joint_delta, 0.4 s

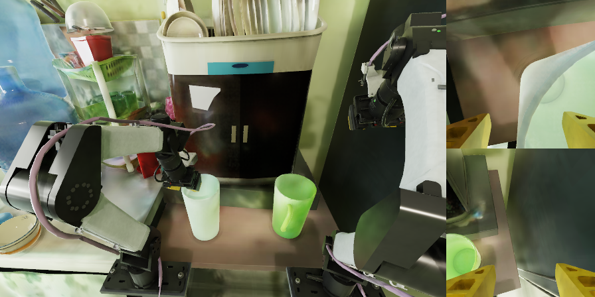R joints -21 54 85 -75 1 -15, 200 -312 352, 65 -27 -71, -19 -96 20, 47. L joints -11 69 44 -46 3 -3, 242 174 101, 30 -11 -95, -16 -98 6, 55. Camera -259 1 559, 85 8 -52, 7 -100 -3

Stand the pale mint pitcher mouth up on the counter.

R500500500499500500501 L500500500501499500457
